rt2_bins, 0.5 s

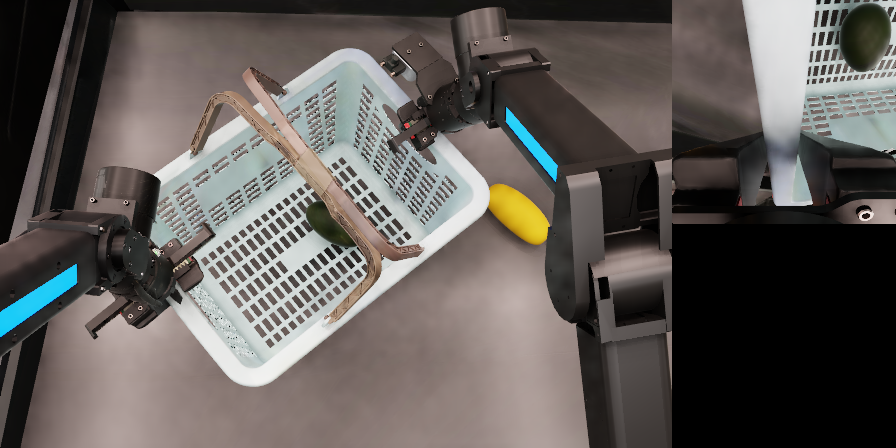R 554 -130 224, 28 38 -88, -57 81 17, 21. L 334 181 238, 5 -11 -99, -58 80 -12, 22. Camera 147 -4 1019, 32 -2 -95, -6 -100 0

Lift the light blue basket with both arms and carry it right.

0 109 42 127 128 128 128 255 110 43 128 128 128 128 255
